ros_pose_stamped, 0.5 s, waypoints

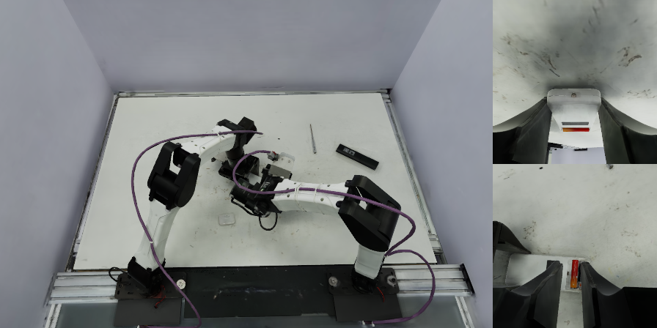R 292 -75 93, 82 -37 -44, -43 -90 -5, 19. L 339 9 15, -7 -13 -99, 87 -50 0, 54. Camera -170 19 950, 52 0 -85, -2 -100 -2
right_pose: {position: {x: 0.2920, y: -0.0751, z: 0.0935}, orientation: {x: 0.823, y: -0.202, z: 0.522, w: 0.096}}
right_gripper: {position: 0.0193}
left_pose: {position: {x: 0.3390, y: 0.0091, z: 0.0146}, orientation: {x: 0.864, y: 0.499, z: -0.064, w: 0.039}}
left_gripper: {position: 0.0538}

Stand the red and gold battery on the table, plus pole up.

right_pose: {position: {x: 0.2773, y: -0.0663, z: 0.0824}, orientation: {x: 0.804, y: -0.241, z: 0.531, w: 0.116}}
right_gripper: {position: 0.0185}
left_pose: {position: {x: 0.3405, y: 0.0065, z: 0.0128}, orientation: {x: 0.861, y: 0.503, z: -0.066, w: 0.041}}
left_gripper: {position: 0.0353}
